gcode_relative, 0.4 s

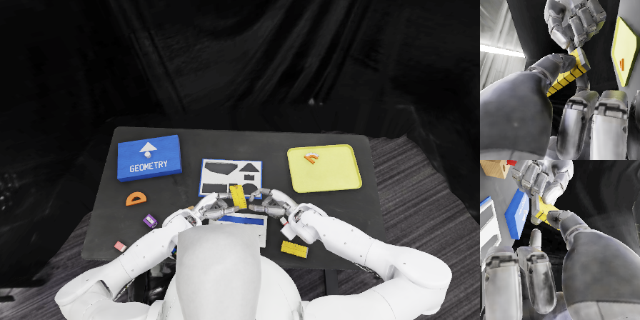R 371 -70 181, -8 98 -18, -83 3 56, 21, tips -43 -82 197, -42 -109 196, -22 -77 99, -3 -78 93, 16 -85 82. L 368 -25 175, -7 -100 -4, 82 -4 -56, 9, tips -43 83 193, -45 99 192, -28 75 100, -8 77 94, 9 86 86. Camera 78 -28 1154, 43 -1 -90, -1 -100 0

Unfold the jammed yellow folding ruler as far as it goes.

T1 G91 G1 X-1.8 Y7.6 Z-2.0 A0.0 B-0.5 C-0.5 S20.4
T2 G91 G1 X0.0 Y0.0 Z0.0 A0.0 B0.0 C0.0 S0.0
